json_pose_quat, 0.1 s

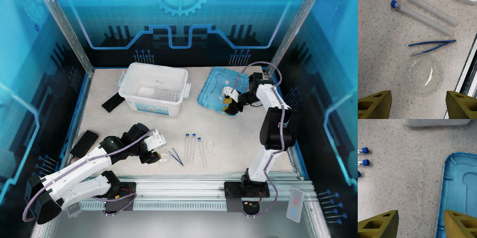R 383 -226 132, 15 68 -72, 98 -20 1, 40. L 146 108 134, 24 -50 -83, -91 -42 -1, 49. Camera -165 2 959, 50 0 -87, 0 -100 0
{"right": {"position": [0.383, -0.226, 0.132], "rotation": [0.234, -0.719, -0.586, -0.292], "gripper": 0.040}, "left": {"position": [0.146, 0.108, 0.134], "rotation": [0.151, 0.807, -0.514, 0.248], "gripper": 0.049}}

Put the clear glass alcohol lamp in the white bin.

{"right": {"position": [0.383, -0.226, 0.133], "rotation": [0.235, -0.719, -0.586, -0.292]}, "left": {"position": [0.162, 0.087, 0.127], "rotation": [0.159, 0.801, -0.503, 0.282], "gripper": 0.048}}
